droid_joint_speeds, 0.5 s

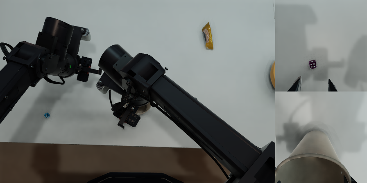R joints 47 122 112 -78 2 -13, 294 0 92, 1 1 -100, 86 -51 0, 71. L joints -18 103 81 -47 4 -5, 389 164 76, 26 -17 -95, -25 -96 10, 34. Camera 144 2 789, 24 0 -97, 1 -100 0

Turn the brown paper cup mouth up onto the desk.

[0.00, 0.00, -0.02, 0.03, 0.01, 0.00, 0.21, -0.06, 0.19, 0.19, -0.18, -0.14, -0.18, 0.68]
